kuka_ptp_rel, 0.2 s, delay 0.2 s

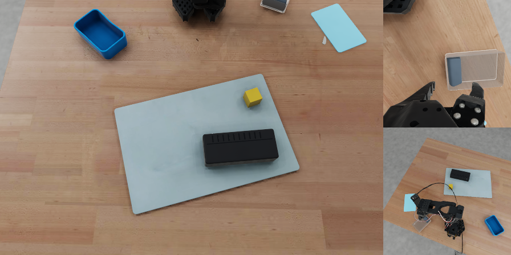R joints -96 -15 35 70 59, -23 161 57, 1 1 -100, -88 48 0, 46. Camera 413 -6 469, -33 -1 -94, -2 100 -1

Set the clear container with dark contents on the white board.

PTP_REL {A1 0.61, A2 -0.33, A3 -0.15, A4 0.02, A5 -0.53}
GRIP(47.1)
